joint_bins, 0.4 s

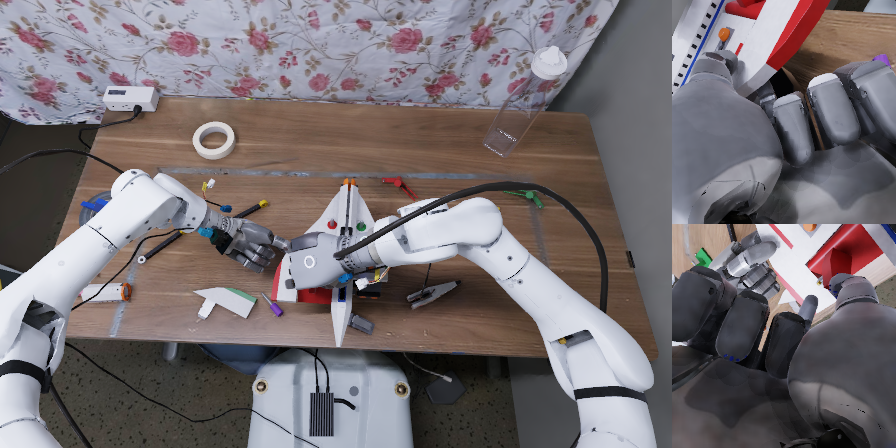R joints -12 -41 -44 -115 -32 53 49, 378 46 211, 19 5 -98, -11 -99 -7, 19, tips -36 -153 231, -33 -178 232, -13 -144 135, 8 -147 132, 28 -154 129. L joints -1 54 64 -90 -58 63 -41, 452 90 151, -54 -84 -5, 4 3 -100, 20, tips -58 150 224, -58 179 224, -25 147 126, -5 154 128, 13 161 121. Camera 149 4 947, 43 0 -90, 2 -100 1

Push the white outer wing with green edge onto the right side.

108 95 156 132 170 99 112 57 128 128 128 128 128 128 128 128 128 128 128 128 128 128 128 128 128 128 128 128 128 128 62 128 128 128 128 128 128 128 128 128 128 128 128 128 128 128
